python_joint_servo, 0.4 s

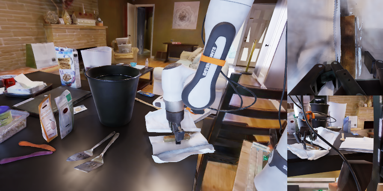R joints -17 16 7 -153 -32 161 -26, 364 -57 18, -12 -12 -99, -73 68 1, 46. Camera 161 495 481, 53 -74 -41, -80 -60 3
arm.servo_j([-0.300, 0.284, 0.117, -2.667, -0.558, 2.809, -0.451])
arm.gripper.move(0.046)

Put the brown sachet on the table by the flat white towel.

arm.servo_j([-0.296, 0.281, 0.113, -2.666, -0.563, 2.802, -0.439])
arm.gripper.move(0.000)
